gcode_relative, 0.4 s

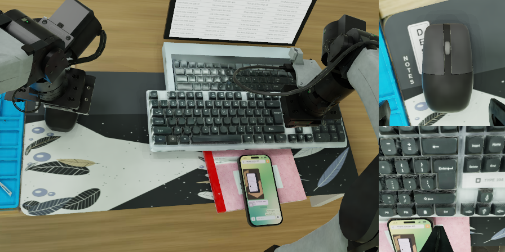R 296 -388 102, 2 1 -100, -1 -100 -1, 0. L 355 50 78, 24 -4 -97, -19 -98 -1, 86. Camera 0 1 751, 39 -25 -89, -10 -97 23

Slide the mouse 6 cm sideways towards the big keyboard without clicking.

T1 G91 G1 X-0.4 Y-1.4 Z-1.6 A0.0 B0.2 C-0.1 S0.0
T2 G91 G1 X0.2 Y-1.0 Z-2.9 A0.0 B0.2 C-0.2 S86.2
